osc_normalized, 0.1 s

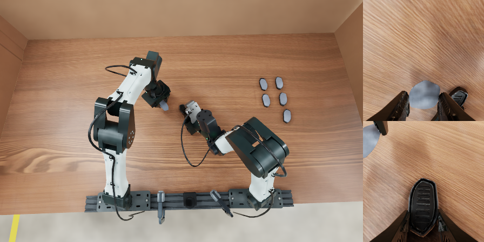R 354 0 14, 69 51 -52, 59 -80 0, 30. L 391 107 54, -12 -20 -97, 66 -75 7, 25. Camera 19 0 903, 32 3 -95, -2 -100 -4

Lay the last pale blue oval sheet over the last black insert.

[0.000, 0.000, 0.000, 0.000, 0.000, 0.000, 0.48, 0.010, -0.097, -0.017, -0.001, 0.003, -0.029, 0.58]
